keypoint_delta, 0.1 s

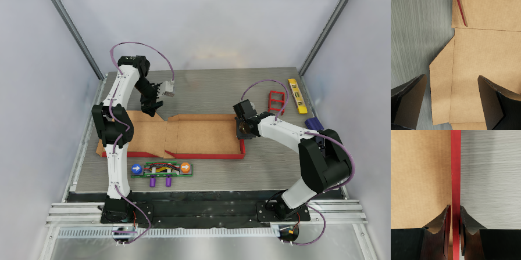R 199 812 436, 2 89 46, 100 -2 -2, 8. L -202 747 552, 38 92 -5, 5 -8 -100, 73. Camera 853, -1 87 50, 100 2 0

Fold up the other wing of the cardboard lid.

R494499508503496505487497505 L468501511477512506485500516
